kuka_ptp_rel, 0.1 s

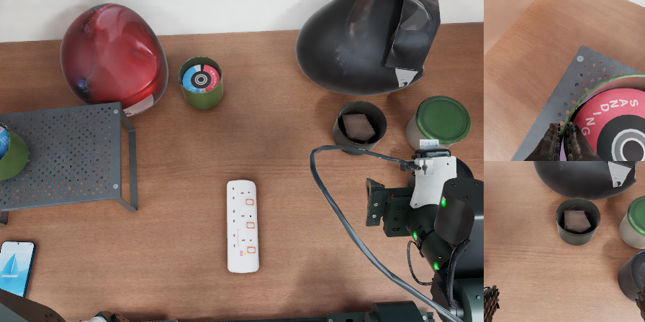R joints 1 41 57 -57 0 0, 226 -245 292, 77 0 -64, 1 -100 0, 91. L joints 42 90 71 -27 6 7, 338 531 231, 60 39 -69, 54 -84 0, 7. Camera 42 10 909, 36 0 -93, -4 -100 -1

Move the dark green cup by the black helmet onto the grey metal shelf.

R: GRIP(91.1)
L: PTP_REL {A1 0.01, A2 0.02, A3 0.06, A4 -0.05, A5 -0.02, A6 -0.01}
L: GRIP(0.0)
